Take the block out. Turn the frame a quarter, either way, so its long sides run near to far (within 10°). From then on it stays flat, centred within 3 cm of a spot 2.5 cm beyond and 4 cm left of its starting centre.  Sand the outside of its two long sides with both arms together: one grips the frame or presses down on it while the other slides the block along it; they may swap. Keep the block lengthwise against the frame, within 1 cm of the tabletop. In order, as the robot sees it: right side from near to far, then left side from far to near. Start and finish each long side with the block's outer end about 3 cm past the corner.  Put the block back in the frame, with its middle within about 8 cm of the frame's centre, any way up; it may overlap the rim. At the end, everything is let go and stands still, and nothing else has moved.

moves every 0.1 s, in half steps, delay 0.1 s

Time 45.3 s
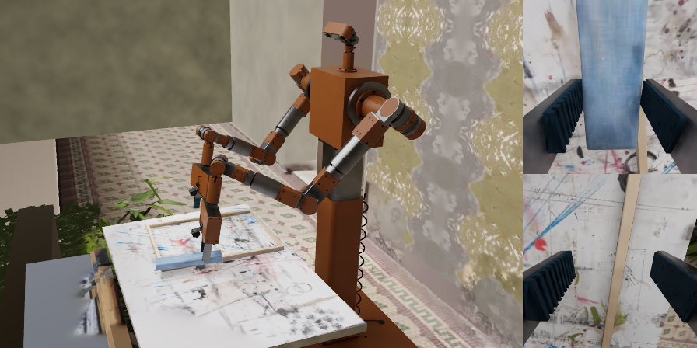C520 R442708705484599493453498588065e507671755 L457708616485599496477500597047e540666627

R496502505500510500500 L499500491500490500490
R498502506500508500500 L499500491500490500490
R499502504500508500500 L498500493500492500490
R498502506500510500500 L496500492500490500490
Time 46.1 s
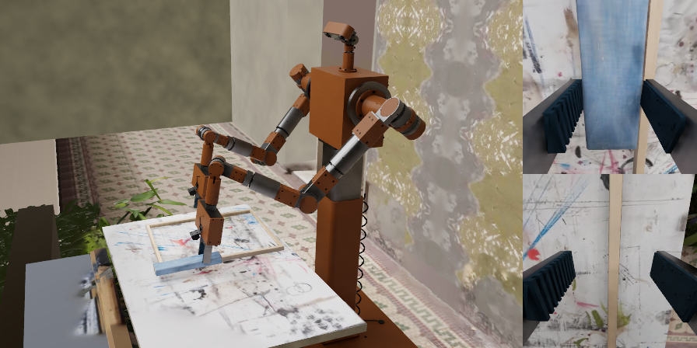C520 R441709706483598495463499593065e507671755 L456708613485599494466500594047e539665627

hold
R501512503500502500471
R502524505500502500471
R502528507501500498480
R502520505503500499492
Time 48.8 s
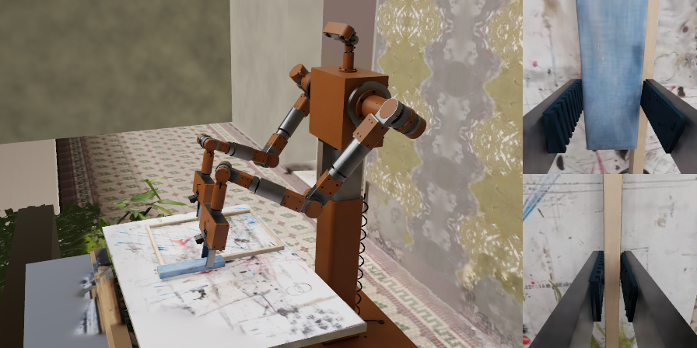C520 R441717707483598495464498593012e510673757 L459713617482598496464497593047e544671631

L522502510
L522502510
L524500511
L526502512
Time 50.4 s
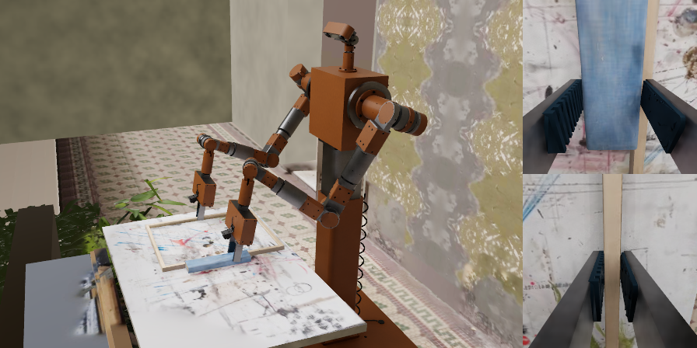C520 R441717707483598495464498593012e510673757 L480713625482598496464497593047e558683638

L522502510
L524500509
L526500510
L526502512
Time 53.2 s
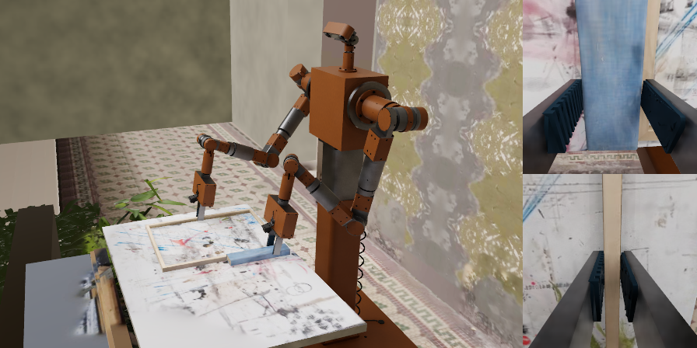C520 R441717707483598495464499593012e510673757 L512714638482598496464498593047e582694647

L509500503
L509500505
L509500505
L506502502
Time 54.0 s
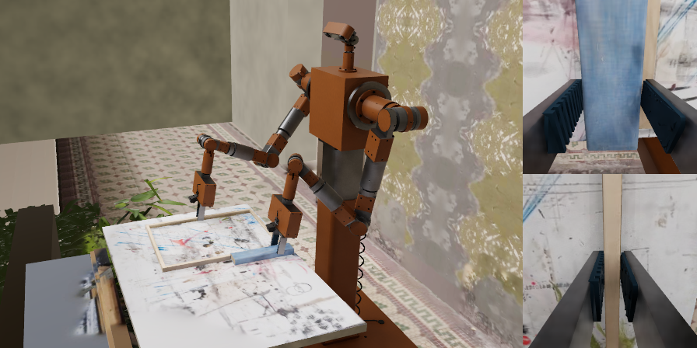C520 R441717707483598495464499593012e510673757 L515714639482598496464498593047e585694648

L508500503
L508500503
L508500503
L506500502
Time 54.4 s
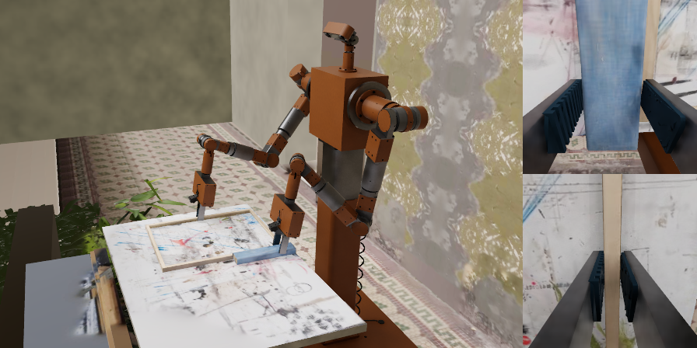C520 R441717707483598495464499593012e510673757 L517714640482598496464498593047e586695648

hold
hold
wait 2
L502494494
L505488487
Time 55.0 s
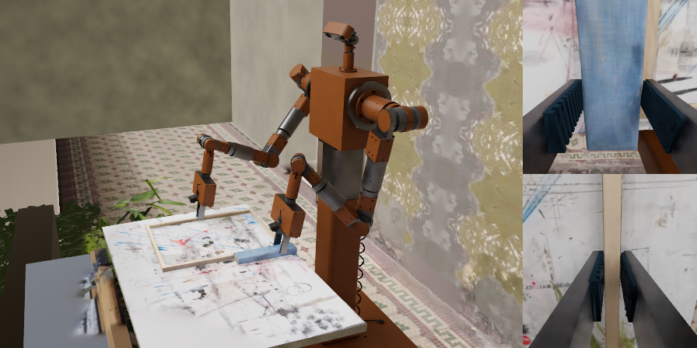C520 R441717707483598495464499593012e510673757 L518713640482598496464497593047e587695648

L502490488
R500500500500500500520 L499488497
R500500500500500500520 L500484500
R500500500500498500516 L498484499
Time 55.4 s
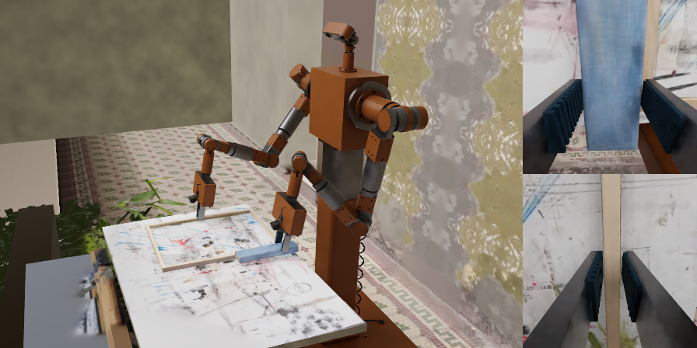C520 R442717707483598495465499594022e510673757 L519711639482598496465497593047e586695648

L498486499
L498488499
R500488500500500500540 L498486499
R500476500500500500540 L500484500
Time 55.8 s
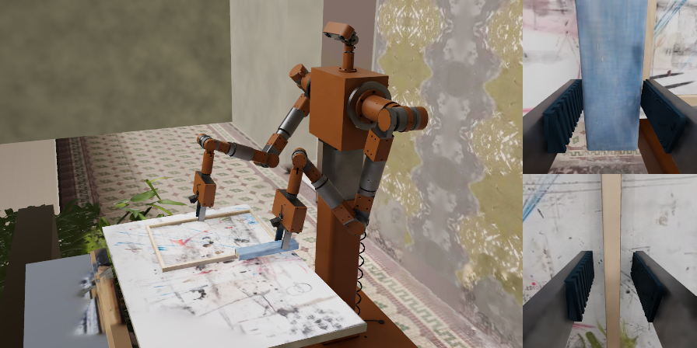C520 R442718707484599495465499594036e510673757 L519708638482598496464497593047e583694648

R500472500500500500540 L498484499
R500474500500500500534 L498484499
R499484497500500500522 L498490499
R498496499499500502510
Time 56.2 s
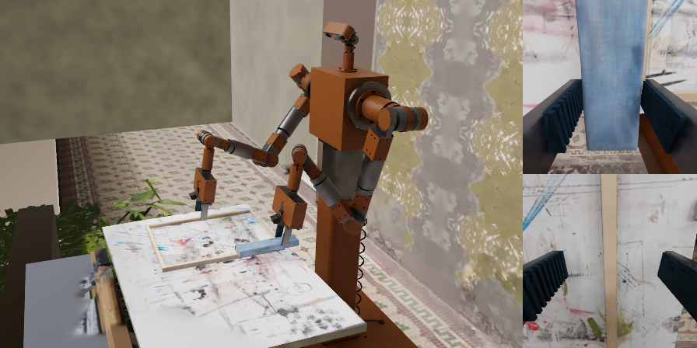C520 R442714708484599496465499594083e509673756 L519705638482598496464497593047e580693648

hold
hold
hold
hold
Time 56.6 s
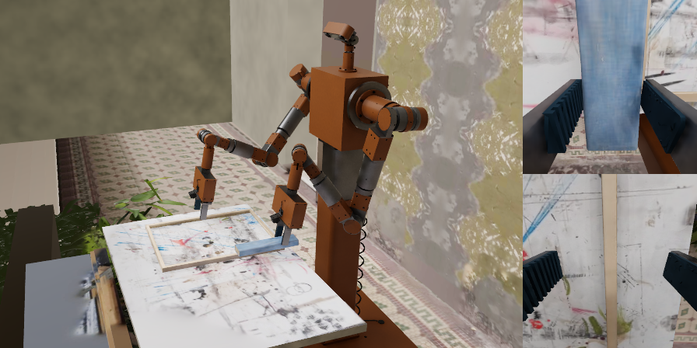C520 R442713707483598495465499594087e509672756 L518705638482598496464497593047e579693648

L485498507499504502490e492498497
L447496529499514504490e470490484
L404496552498524506490e443480470
L380498571496530505490e424470459
L378502581495532502490e410458454
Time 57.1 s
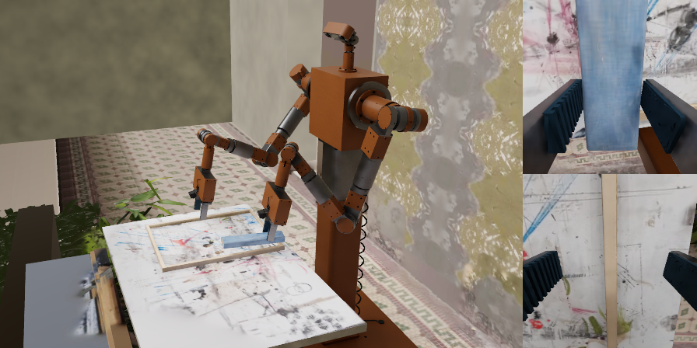C520 R442713707483598495465499594087e509672756 L504705647479598499477497597047e571690644

L387508580496530499490e407448453
L405516565496522494490e411442452
L428518546495514492490e424444459
L450518526496508492490e443454468
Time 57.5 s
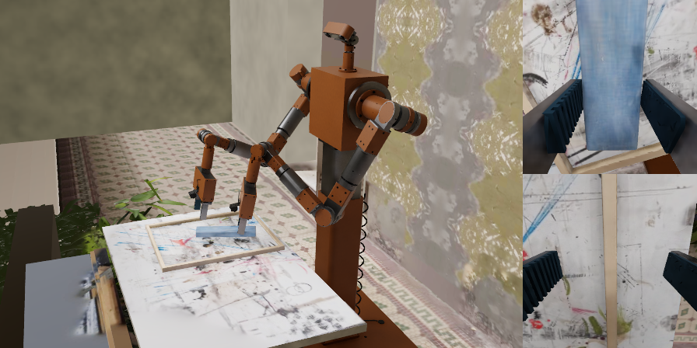C520 R442713707483598495465499594087e509672756 L482708664481598501497498600047e554680635

L471510510e469472480
L489504500e488490491
hold
hold
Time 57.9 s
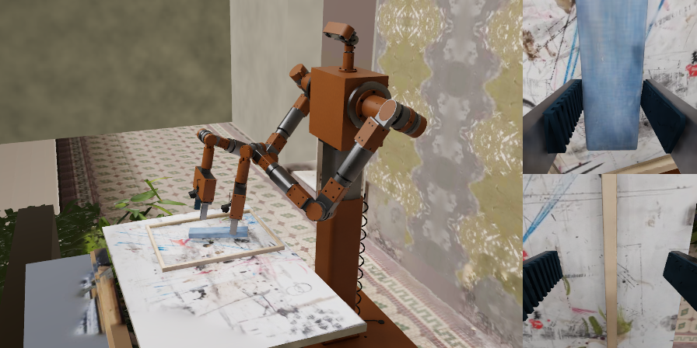C520 R442713707483598495465499594087e509672756 L476710666484599500499500600047e547674631

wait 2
L500512500
L500524500
L503524499
L503516499
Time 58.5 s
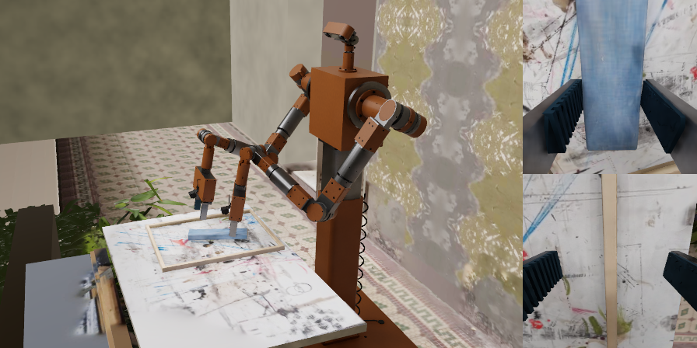C520 R442713707483598495465499594087e509672756 L476712666483599500499499600047e548675630

L500510500
L500506500498500499514
L500502500498500499513e502504511
L500500500500500500511e503504510
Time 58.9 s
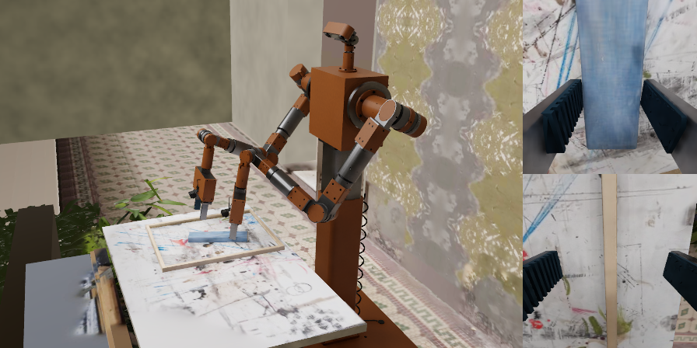C520 R442713707483598495465499594087e509672756 L476714666483599499499500600053e548676630

hold
hold
hold
R501488503 L500488500500500500528
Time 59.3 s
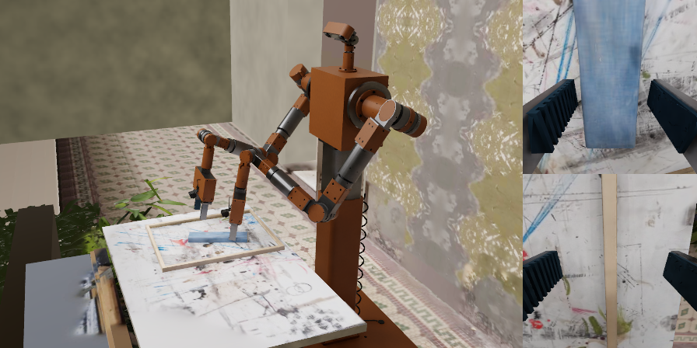C520 R442713707483598495465499594087e509672756 L476714667483599500500500600059e549676631

R502476505 L500476500500500500528
R500472504 L499472502500500500518
R502474505 L499472502500500500506
R502474505 L498472499
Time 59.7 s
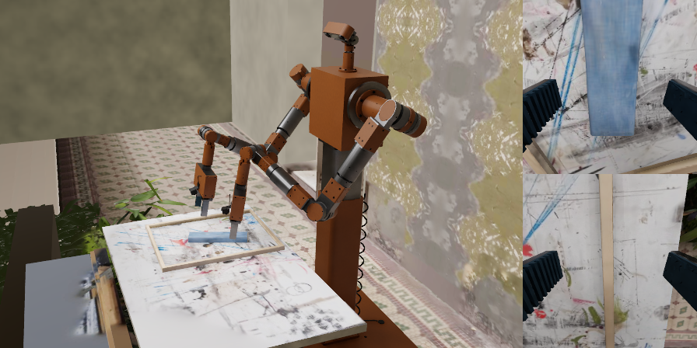C520 R443709709484599495465499594087e508672756 L476711666484599499500501600087e547675632

R502474505 L503474499
R502474505 L505474498
R500472504 L508474496
R500472504 L508472496
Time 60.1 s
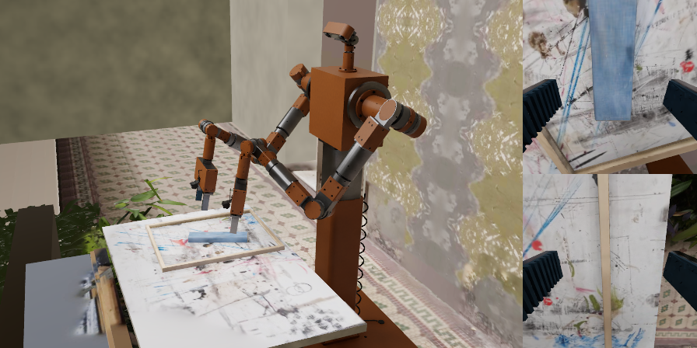C520 R443703710484599495465499594087e507671755 L477705666484599499500501600087e546673632

R502474507 L506474496
R500486504 L503486499
R500496500
hold
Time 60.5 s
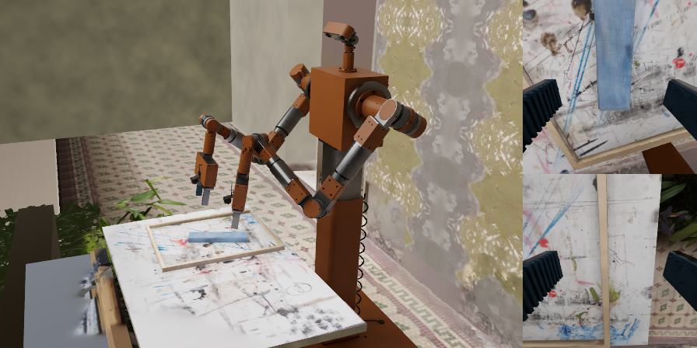C520 R444699711483599495465499594087e506670755 L478701665484599499500501600087e545673632

hold
hold
hold
hold
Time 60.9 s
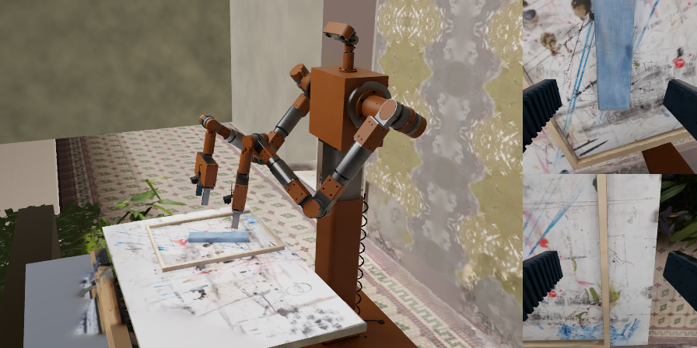C520 R444699711483598495465499594087e506670755 L478701665484599499500501600087e545673632

hold
hold
hold
hold
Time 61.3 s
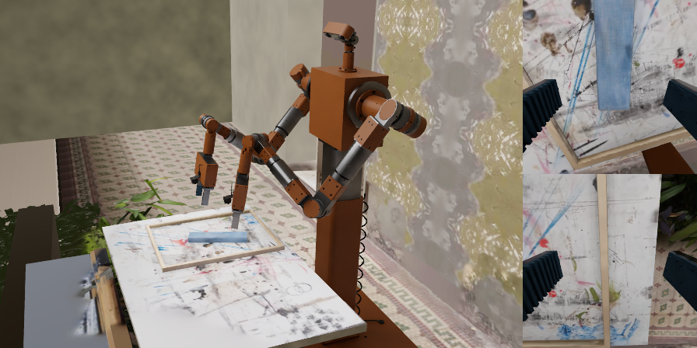C520 R444699711483598495465499594087e506670755 L478701665484599499500501600087e545673632

hold
hold
hold
hold
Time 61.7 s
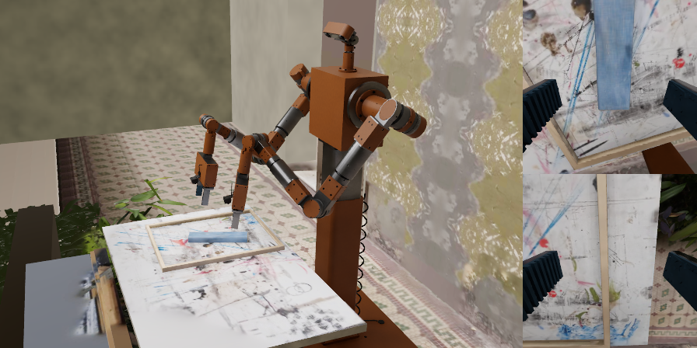C520 R444699711483598495465499594087e506670755 L478701665484599499500501600087e545673632

done
